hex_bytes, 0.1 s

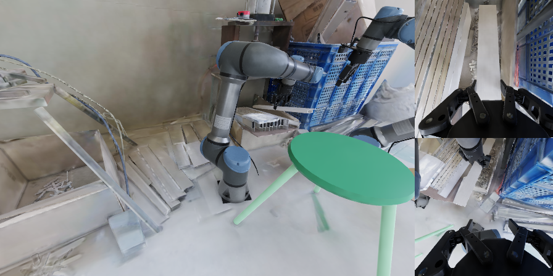R 692 238 890, -13 98 16, 77 0 64, 87. L 482 440 1069, -5 99 15, 94 0 35, 59. Camera 667, 0 54 84, 100 0 0

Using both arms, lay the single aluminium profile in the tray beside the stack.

80080080080080080000080F802832800800800C85
